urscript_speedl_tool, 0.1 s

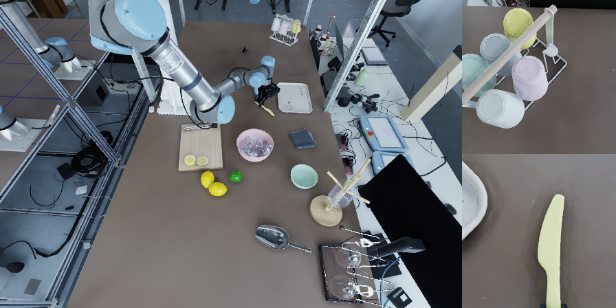R 202 973 1090, 0 100 -1, -76 -1 -65, 17. L 343 746 1933, 25 97 7, 0 7 -100, 88. Camera 1002, 0 82 58, 100 0 0

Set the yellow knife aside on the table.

speedl(in_tool([0.003, 0.002, 0.051, 0.00, 0.00, 0.00]), a=5) # right
rq_move(255) # right
speedl(in_tool([0.000, 0.000, 0.000, 0.00, 0.00, 0.00]), a=5) # left
rq_move(0) # left
